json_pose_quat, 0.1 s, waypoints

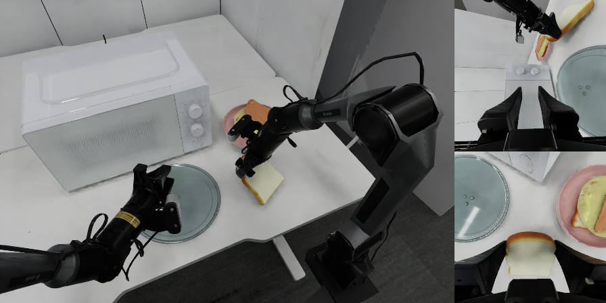R 316 -237 79, 29 18 -94, 51 -86 -1, 89. L 281 -5 190, 71 -68 -21, -24 5 -97, 30. Camera -112 21 727, 58 -26 -77, -40 -92 0
{"right": {"position": [0.316, -0.237, 0.079], "rotation": [0.048, -0.950, -0.259, -0.166], "gripper": 0.089}, "left": {"position": [0.281, -0.005, 0.190], "rotation": [0.209, -0.351, 0.694, -0.593], "gripper": 0.030}}

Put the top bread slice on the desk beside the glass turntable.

{"right": {"position": [0.299, -0.229, 0.068], "rotation": [0.052, -0.951, -0.256, -0.164], "gripper": 0.088}, "left": {"position": [0.280, -0.005, 0.190], "rotation": [0.207, -0.350, 0.694, -0.594]}}
